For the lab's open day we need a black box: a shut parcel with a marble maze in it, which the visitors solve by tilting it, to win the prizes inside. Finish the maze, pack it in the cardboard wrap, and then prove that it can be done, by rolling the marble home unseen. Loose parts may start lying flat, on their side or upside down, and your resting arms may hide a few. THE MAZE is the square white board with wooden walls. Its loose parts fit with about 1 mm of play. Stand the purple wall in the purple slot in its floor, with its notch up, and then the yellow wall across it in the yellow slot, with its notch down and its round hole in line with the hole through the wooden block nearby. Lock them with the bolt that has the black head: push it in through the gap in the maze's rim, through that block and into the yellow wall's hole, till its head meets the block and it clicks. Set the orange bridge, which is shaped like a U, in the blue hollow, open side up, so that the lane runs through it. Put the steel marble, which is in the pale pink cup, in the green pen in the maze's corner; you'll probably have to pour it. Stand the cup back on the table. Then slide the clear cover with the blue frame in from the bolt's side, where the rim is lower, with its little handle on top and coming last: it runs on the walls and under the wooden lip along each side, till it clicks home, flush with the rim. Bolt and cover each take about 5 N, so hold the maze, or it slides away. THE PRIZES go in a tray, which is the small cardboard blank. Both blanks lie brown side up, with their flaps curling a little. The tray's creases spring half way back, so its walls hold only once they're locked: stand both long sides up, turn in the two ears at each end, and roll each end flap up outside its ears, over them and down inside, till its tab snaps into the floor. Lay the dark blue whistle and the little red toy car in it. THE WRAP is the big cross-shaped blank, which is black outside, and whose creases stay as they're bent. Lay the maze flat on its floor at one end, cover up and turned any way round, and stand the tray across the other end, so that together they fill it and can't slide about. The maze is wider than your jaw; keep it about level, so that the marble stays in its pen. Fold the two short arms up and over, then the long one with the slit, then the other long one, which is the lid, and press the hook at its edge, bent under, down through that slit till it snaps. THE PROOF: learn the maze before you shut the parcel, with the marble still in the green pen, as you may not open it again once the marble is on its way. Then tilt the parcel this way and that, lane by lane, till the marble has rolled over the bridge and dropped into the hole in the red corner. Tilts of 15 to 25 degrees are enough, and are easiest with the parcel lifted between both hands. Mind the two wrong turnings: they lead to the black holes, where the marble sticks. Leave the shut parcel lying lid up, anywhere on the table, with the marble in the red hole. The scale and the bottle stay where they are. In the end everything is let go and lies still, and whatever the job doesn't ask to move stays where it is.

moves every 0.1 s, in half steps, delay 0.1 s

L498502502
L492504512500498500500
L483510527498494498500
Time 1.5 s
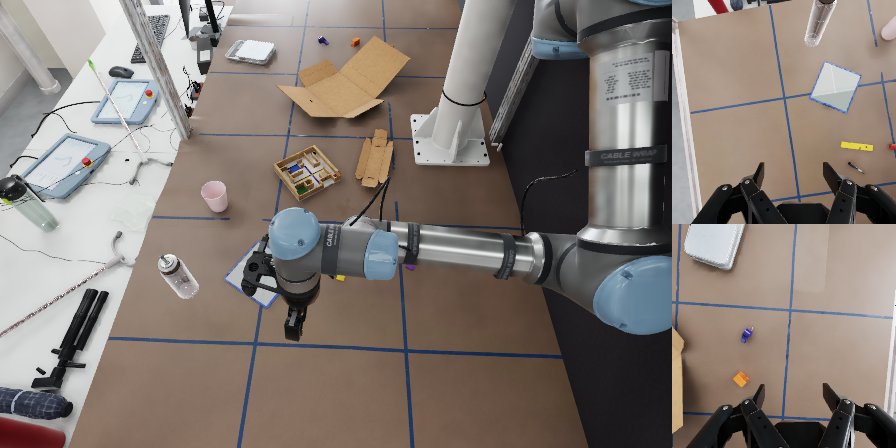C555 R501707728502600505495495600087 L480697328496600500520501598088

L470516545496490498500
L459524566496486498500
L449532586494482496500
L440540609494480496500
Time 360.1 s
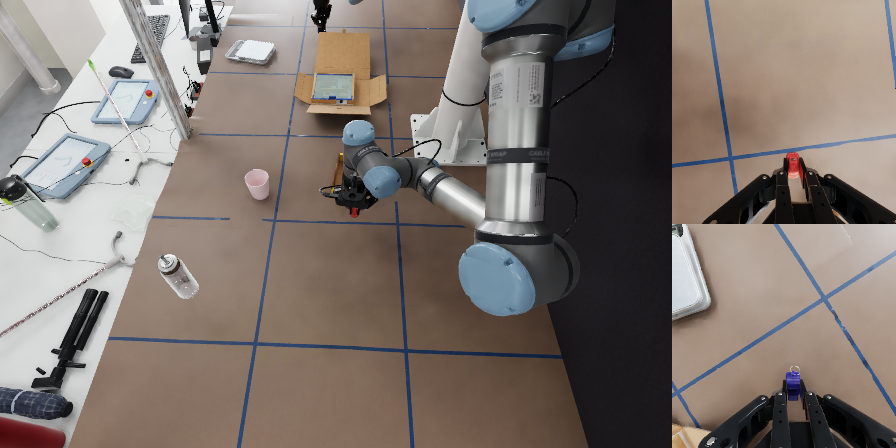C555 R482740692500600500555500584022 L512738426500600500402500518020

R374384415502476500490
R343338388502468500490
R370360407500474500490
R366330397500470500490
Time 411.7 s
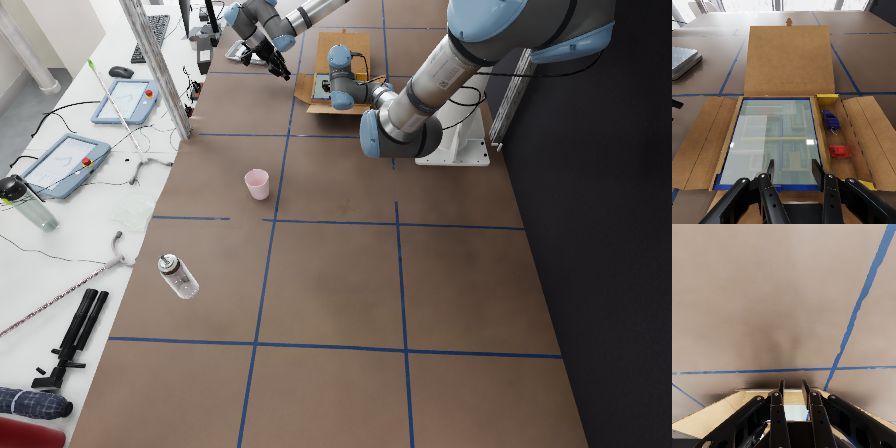C555 R448744608557582497506500600030 L502748584502584554600501495060

L506506500
L506506500
L506506500
L506506500
L506506500
L506506500
L506506500
L506506500
L506506500
R502512500500500500469 L506506500
R506524500500498500469 L506506500
R506526498500498500469 L506506500
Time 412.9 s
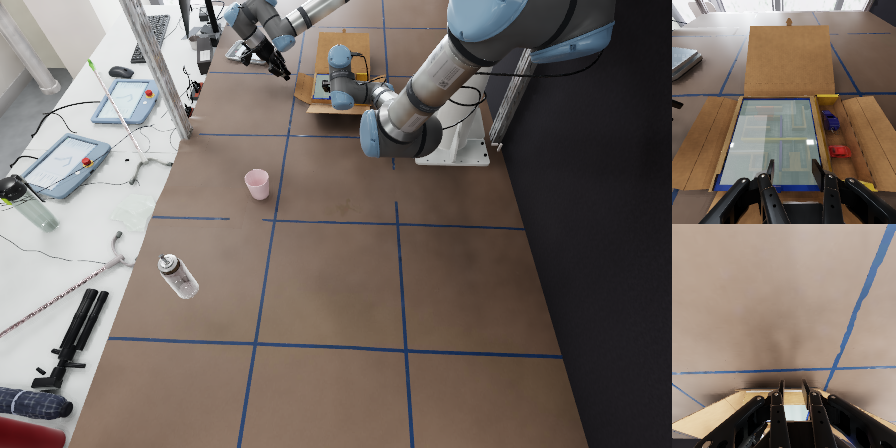C555 R448744608557582497506500600030 L502748584502584554600501495060

R510534496 L506506500
R514538493500498500477 L506506500
R512530496500500500493 L506506500
R522522495 L506506500
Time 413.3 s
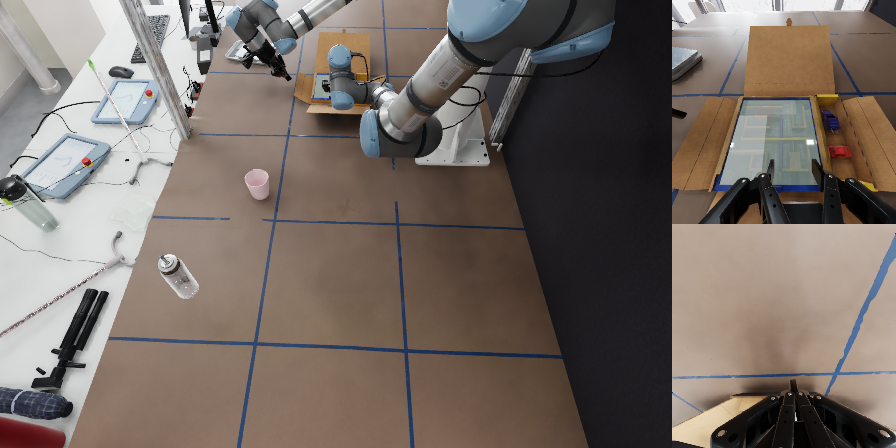C555 R449748608557582497505500600000 L502748584502584554600501495060

R532514497 L506506500
R530510499 L506506500
R536504497 L506506500
R540500496 L506506500
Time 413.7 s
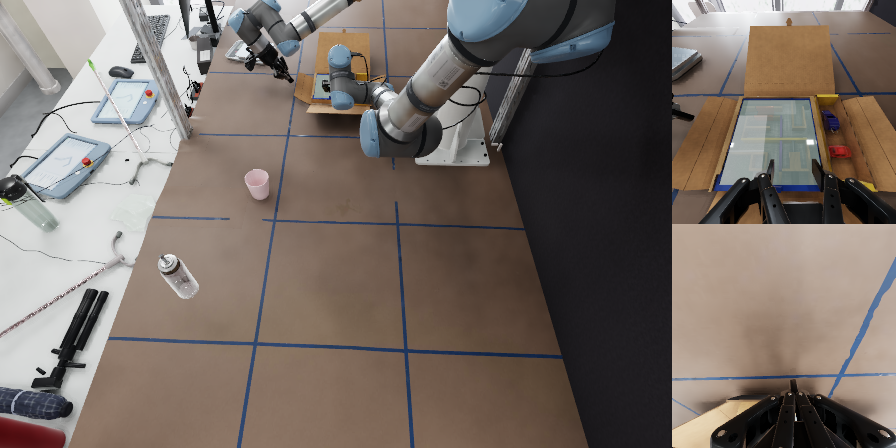C555 R452750608557582497506500600000 L502748584502584554600501495060

R536500497 L506506500
R538494496 L506506500
R538488496 L506506498
R532488497 L506506498
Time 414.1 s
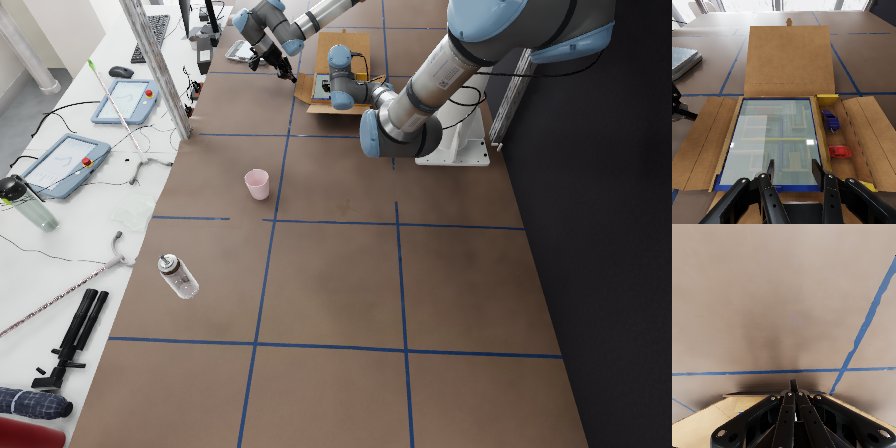C555 R456749608557582497506500600000 L502748584502584554600501495060

R534484497 L506506500
R536482499 L506506500
R532486499 L506506500
R536484499 L506506500
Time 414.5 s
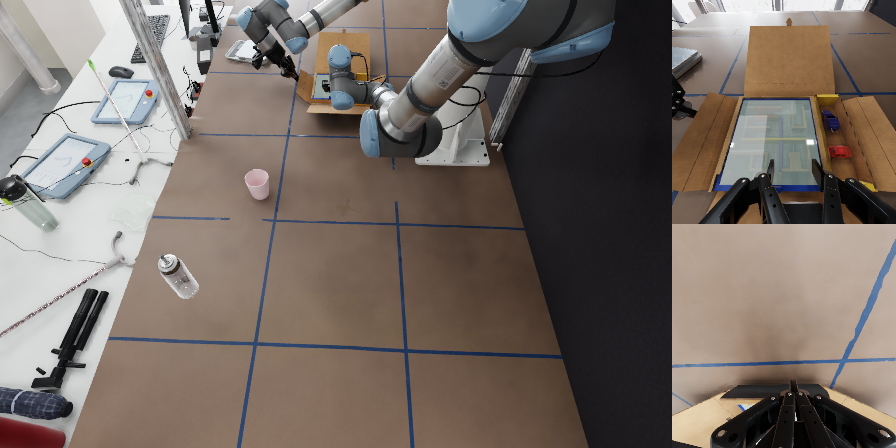C555 R459747607557582497506500600000 L502748584502584554600501495060

R538482496 L506506498
R532486497 L506506498
R534484497 L506506500
R536482497 L506506500
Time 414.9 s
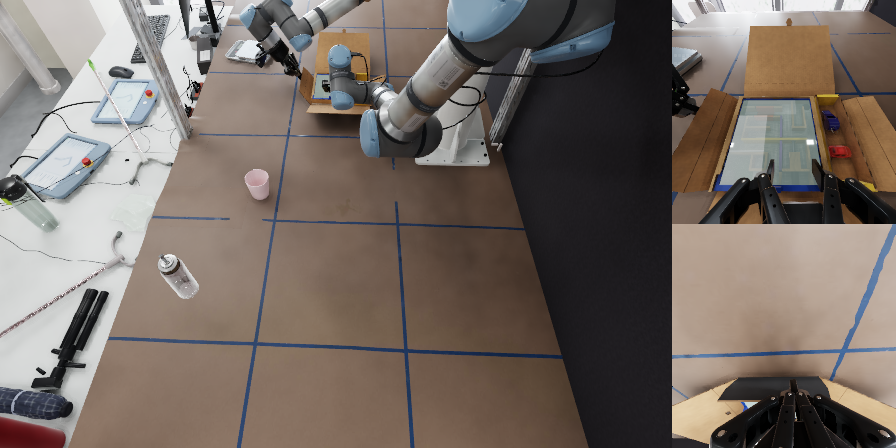C555 R463745607557582497506500600000 L502748584502584554600501495060

R532486497 L506506500
R536486497 L506506498
R540486498 L506506498
R534488499 L506506498
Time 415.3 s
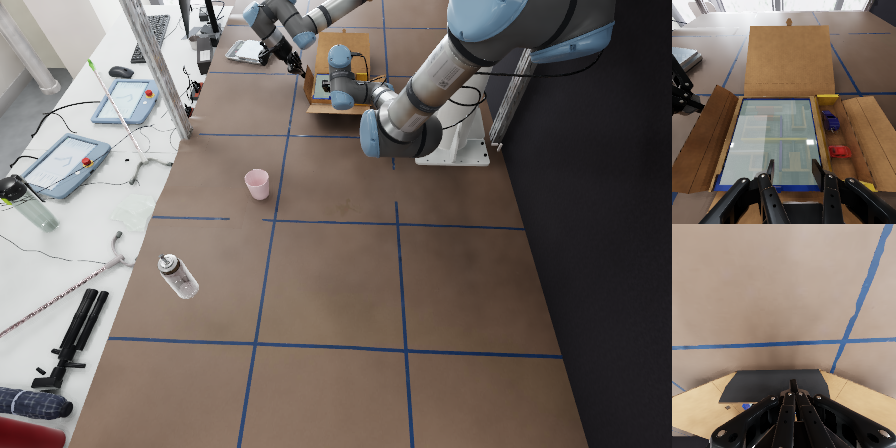C555 R467743607557582497506500600000 L502748584502584554600501495060

R538490498 L506506500
R540492496 L506506500
R534494497500500502500 L506506500
R538496496 L506506500
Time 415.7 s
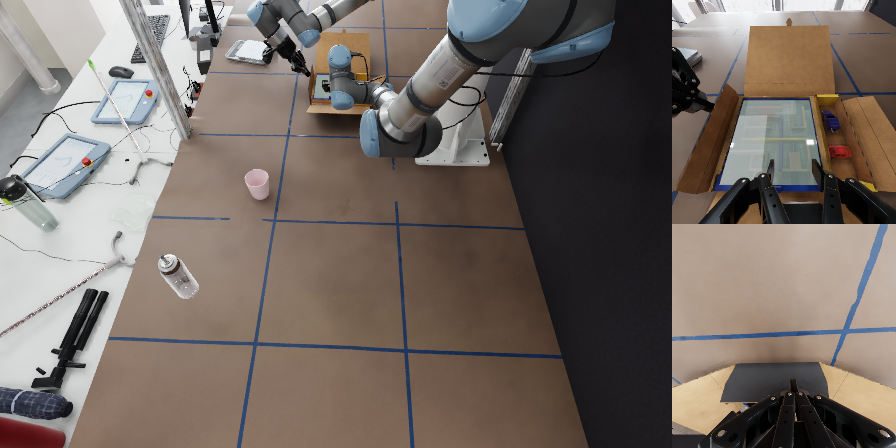C555 R471742607557582497506500600000 L502748584502584554600501495060

R540498496 L506506498
R536498499 L506506498
R538500498500498502500 L506506498
R536502499 L506506498
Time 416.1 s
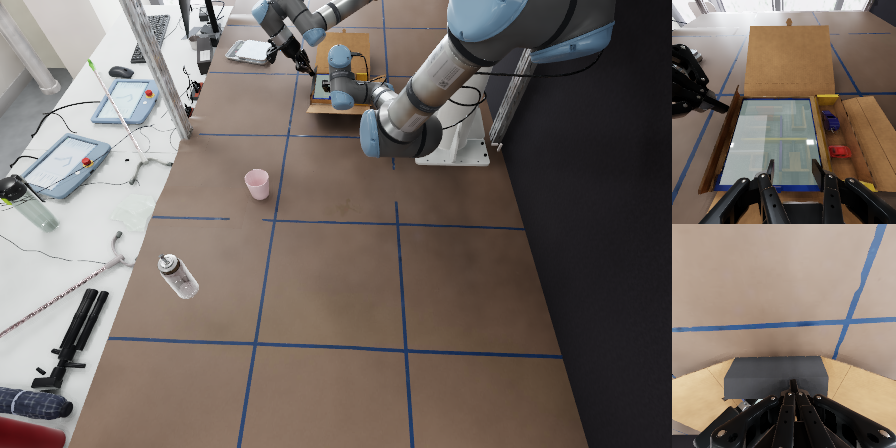C555 R475741607556583497506500600000 L502748584502584554600501495060

R536502499500500502500 L506506500
R530506499 L506506500
R526510497500500504500 L506506500
R520512497 L506506498
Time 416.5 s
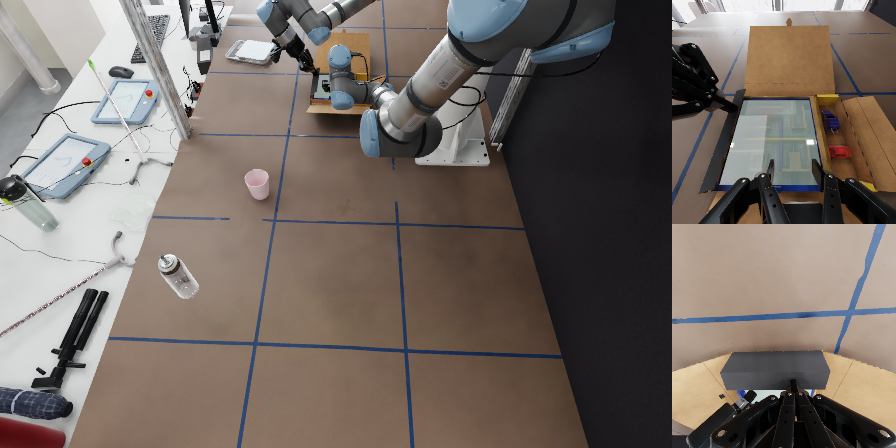C555 R478741607555583497506500600000 L502748584502584554600501495060

R516512497 L506506498
R512506500 L506506500
R508502500 L506506500
R506488500 L506506498
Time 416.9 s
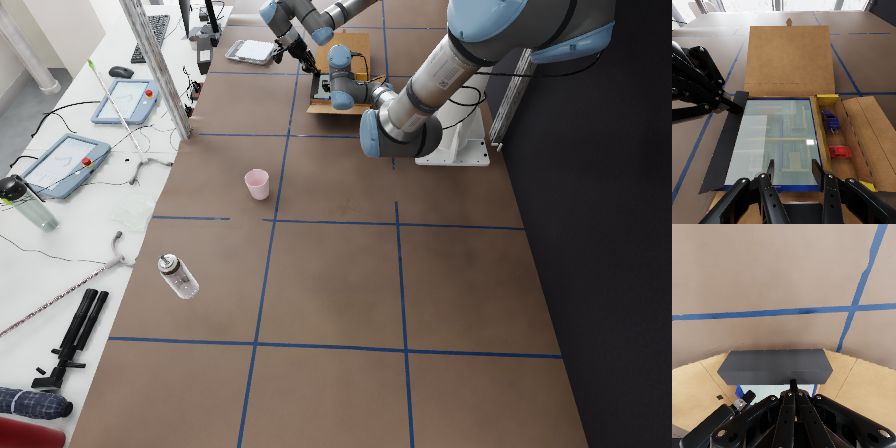C555 R480742606554584497506500600000 L502748584502584554600501495060

R504476500 L506506498
R504474500 L506506498
R502466502 L506506500
R500462502 L506506500
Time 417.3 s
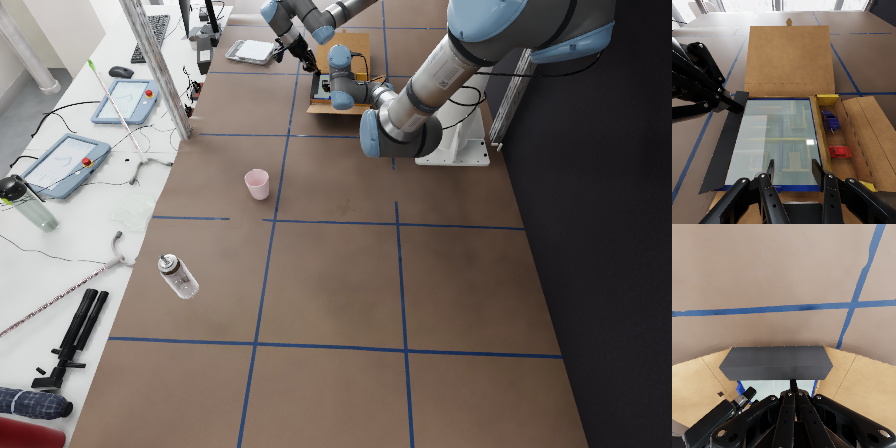C555 R481740606554584497505500600000 L502748584502584554600501495060

R500468502 L506506500
R498476502 L506506498
R498484502 L506506498
R498490502 L506506498
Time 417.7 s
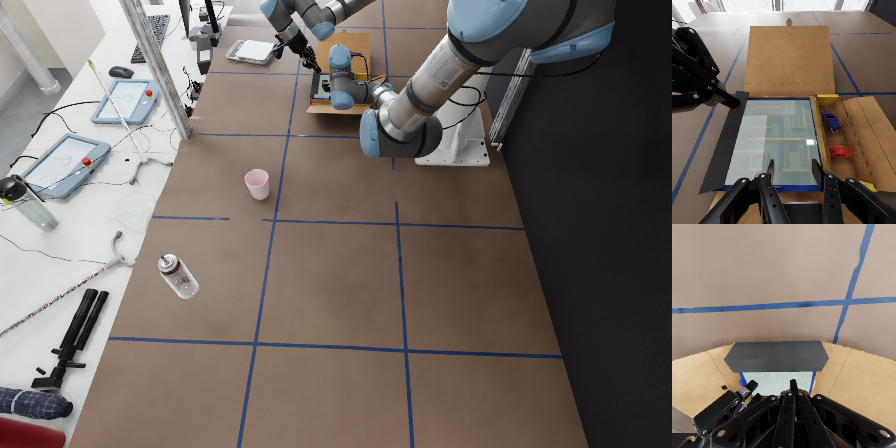C555 R481736606555584497505500600000 L502748584502584554600501495060

R498494502 L506506498
R498496500 L506506500
L506506500
L506506500
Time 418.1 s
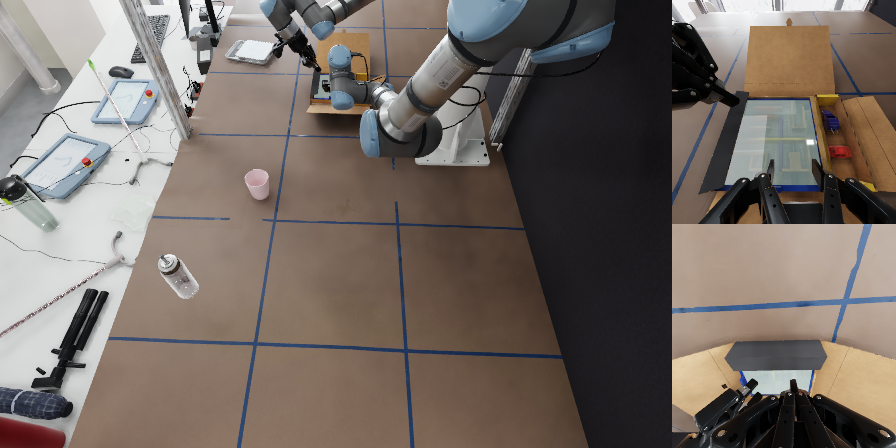C555 R481735606554584497505500600000 L502748584502584554600501495060

L506506498
L506506498
L506506498
L506506498
L506506500
L506506500
R506504502 L506506500
R522510507504496502500 L506506498
R547518516508494508500 L506506498
R577528527512490512500 L506506498
R608532536517486519500 L506506498
R632528543519484525500 L506506500
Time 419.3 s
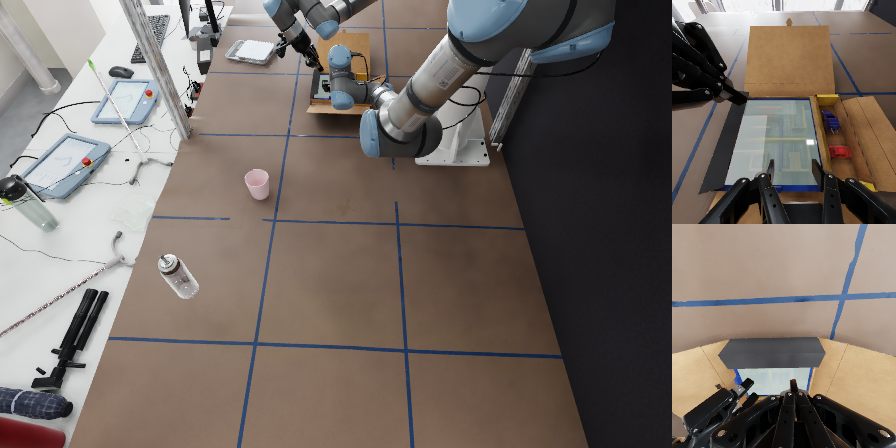C555 R485737608552585501503497600000 L502748584502584554600501495060

R650518546519484533500 L506506500
R660500548518486541500 L506506498
R666476543514488547500 L506506498
R664448535508492552500 L506506498
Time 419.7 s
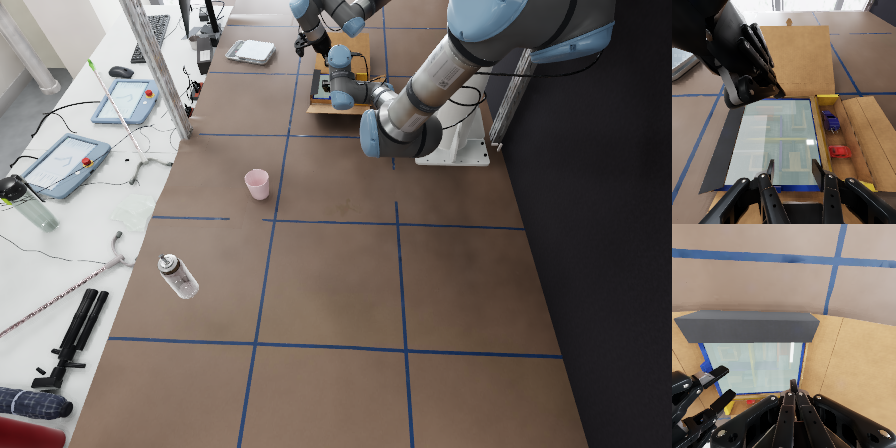C555 R501739613540591511497489599000 L502748584502584554600501495060

R657418526502496554500 L506506498
R649390514494500554500 L506506500
R634366505488504553500 L506506500
R618350495484506551500 L506506498
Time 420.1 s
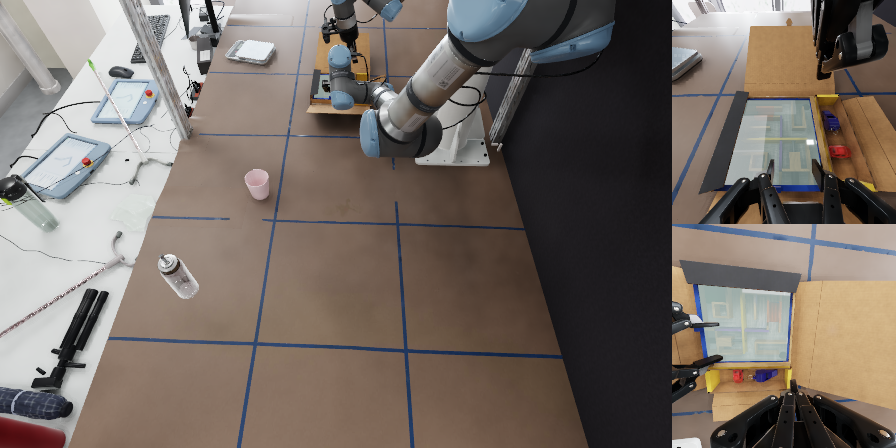C555 R520731617519597514497486599000 L502748584502584554600501495060

R602344490480508545500 L506506498
R583348485480510539500 L506506498
R565366485479510531500 L506506500
R545396486483508521500 L506506498
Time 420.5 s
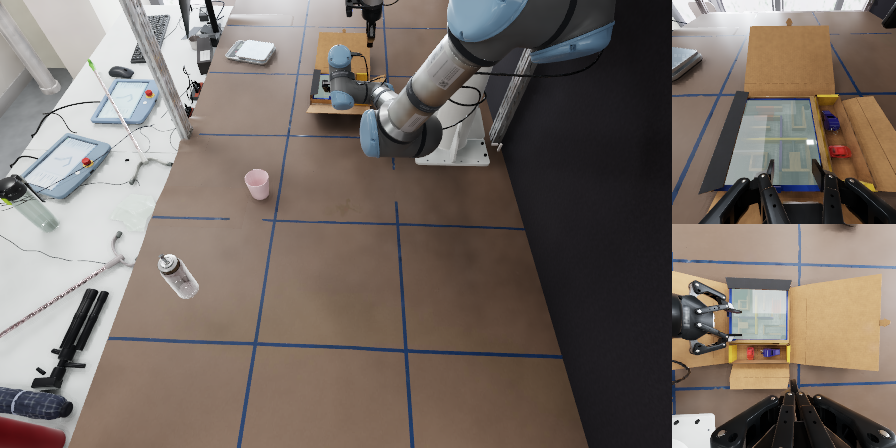C555 R533713616500600506502494600000 L502748584502584554600501495060

R530432491488506512500 L506506498
R518460495494502506500 L506506498
R510480498 L506506500
R506492500 L506506500
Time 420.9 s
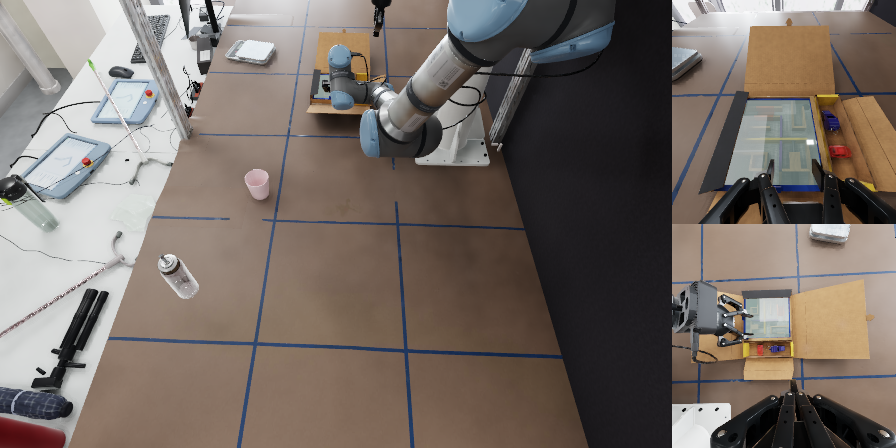C555 R537703615493600501505499600000 L502748584502584554600501495060

R504498500 L506506498
R504500502 L506506498
R504500502 L506506498
L506506498
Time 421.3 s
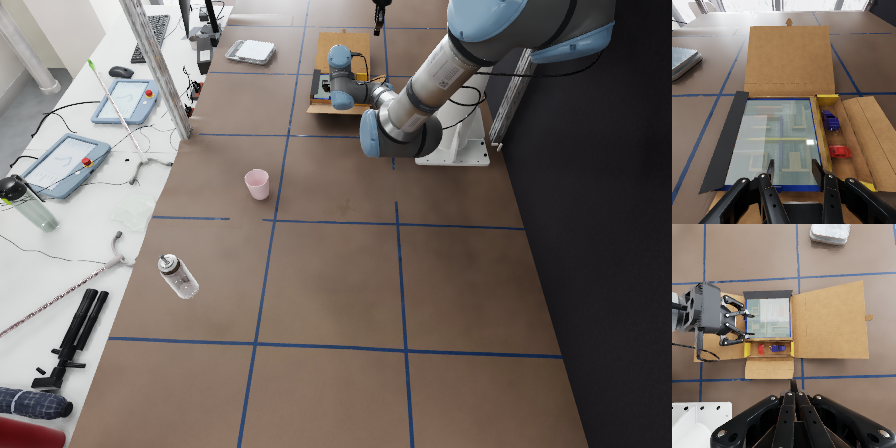C555 R537702614492600501505500600000 L502748584502584554600501495060

L506506500
L506506500
L506506498
L506506498
L506506498
L506506498
R498506500500502502500 L506506498
R498520500504504504500 L506506500
R496540502508506510500 L506506500
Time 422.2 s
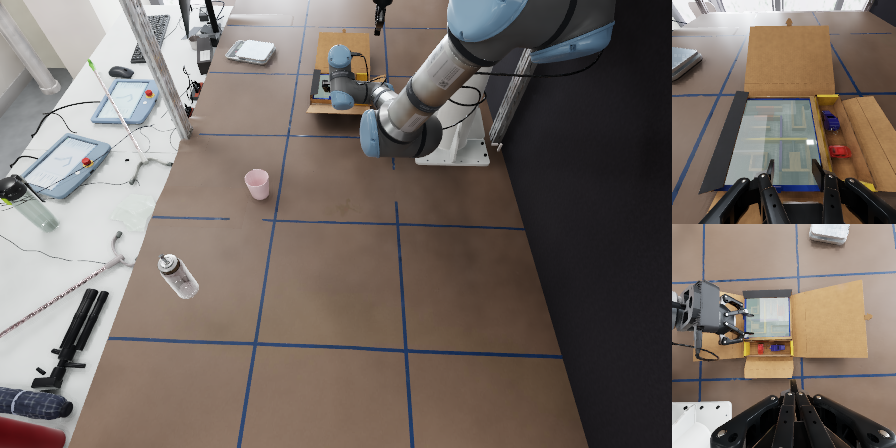C555 R538703615493600501505499600000 L502748584502584554600501495060

R496566502515508513500 L506506498
R496590500519510521500 L506506498
R500608498523510527500 L506506498
R506620490525508535500 L506506498
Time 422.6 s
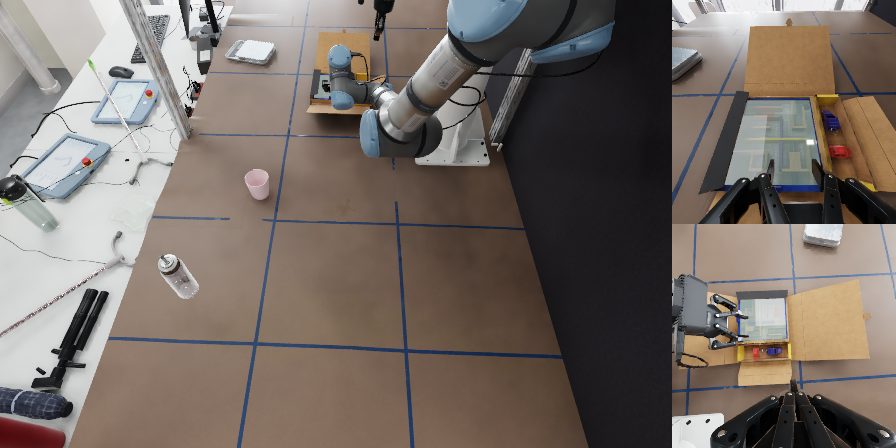C555 R537708615489599505508496600000 L502748584502584554600501495060

R513628481524506541500 L506506498
R523628473520504547500 L506506500
R534624461514500551500 L506506498
R548614448508496554500 L506506498
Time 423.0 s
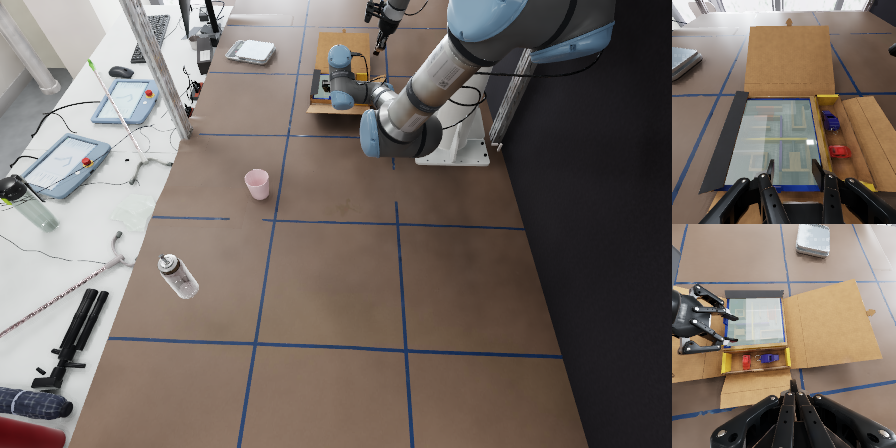C555 R538724614472595517513486598000 L502748584502584554600501495060

R561600435500490554500 L506506498
R573586425494486554500 L506506498
R583570419488484551500 L506506498
R587556418484482545500 L506506500
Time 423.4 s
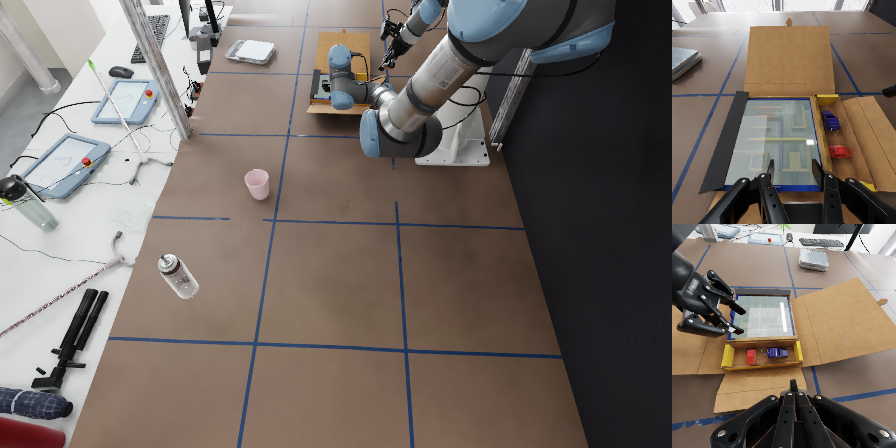C555 R545737607452586518514487598000 L502748584502584554600501495060

R587542422482482539500 L506506498
R577530433481484531500 L506506498
R560520450485488521500 L506506498
R541512466488492512500 L506506500
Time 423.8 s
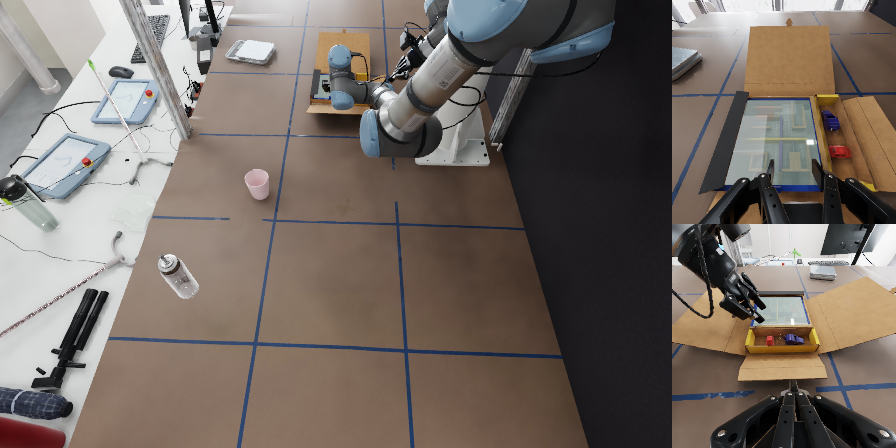C555 R554743598437577509508496600000 L502748584502584554600501495060

R525506479494494506500 L506506500
R514504489496496504500 L506506498
R508502494 L506506498
R504502496 L506506498
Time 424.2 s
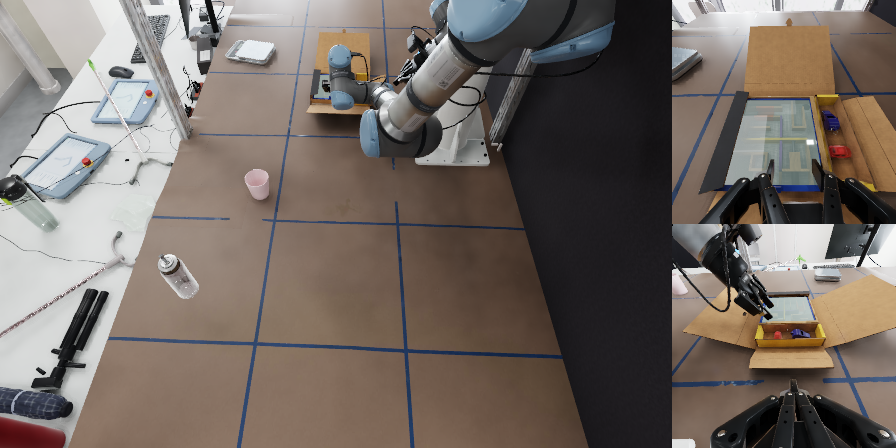C555 R558744595434575504506499600000 L502748584502584554600501495060

L506506498
L506506498
L506506498
L506506498
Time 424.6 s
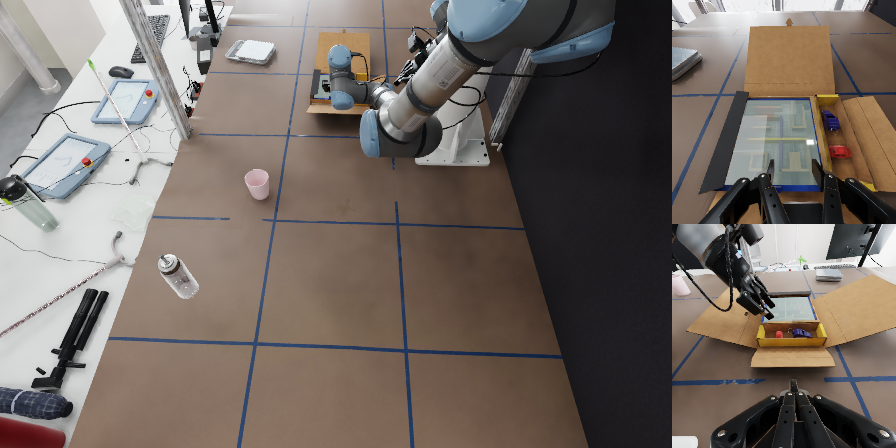C555 R559744594433574503505500600000 L502748584502584554600501495060

L506506500
L506506498
L506506498
L506506498
L506506498
R496510500 L506506498
R492522500 L506506500
R492522500 L506506498
R488530500 L506506498
R486534499 L506506498
R488528498 L506506498
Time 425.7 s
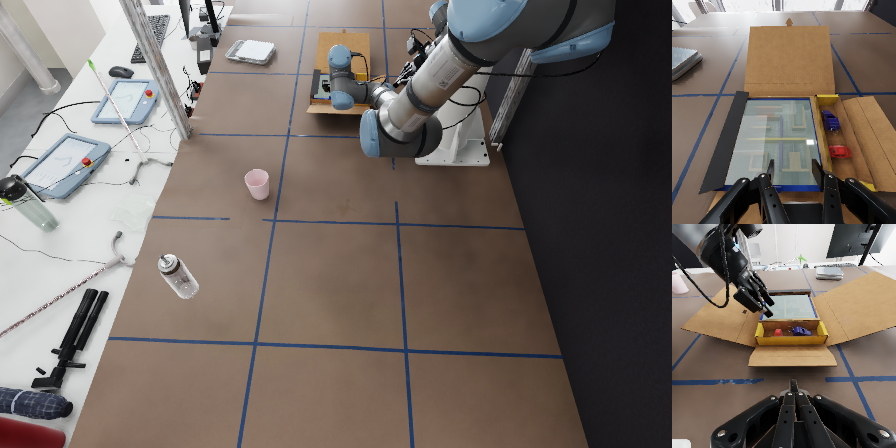C555 R558747595433574503505500600000 L502748584502584554600501495060

R480524499 L506506498
R474518499 L506506498
R464510499 L506506498
R458504502 L506506498
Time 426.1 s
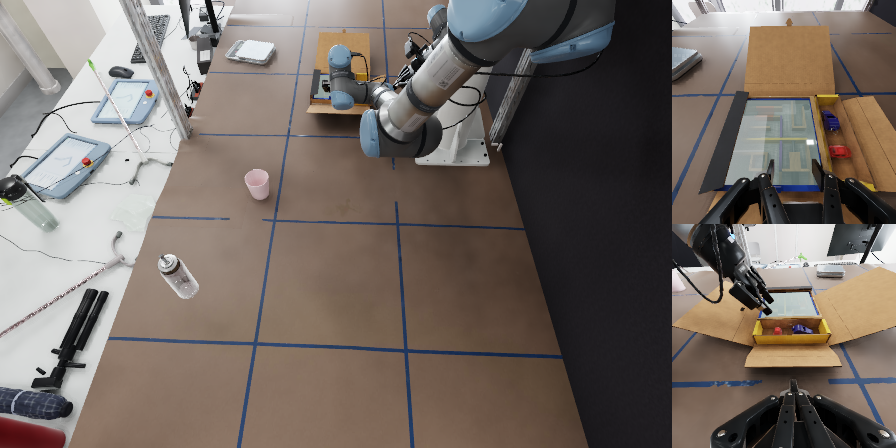C555 R556750595433574503505500600000 L502748584502584554600501495060

R464502501 L506506498
R464496501 L506506500
R462490502 L506506498
R470490499 L506506498
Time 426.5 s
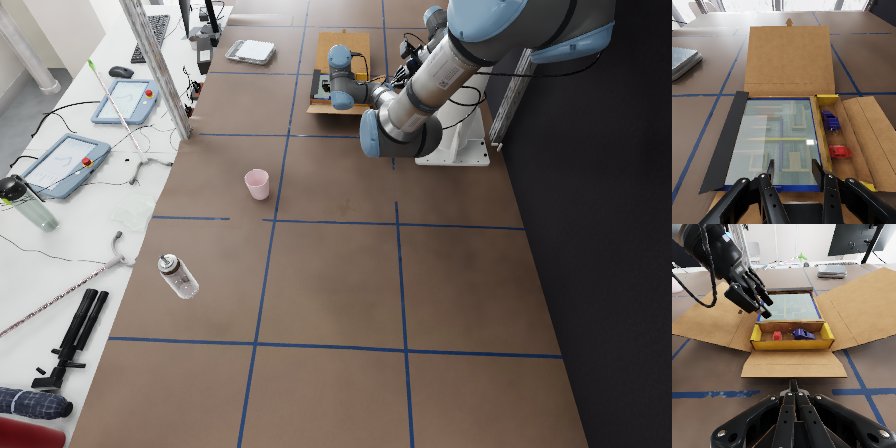C555 R551750595433574503505500600000 L502748584502584554600501495060

R468486501 L506506498
R466482501 L506506498
R472484501 L506506498
R468480501 L506506500
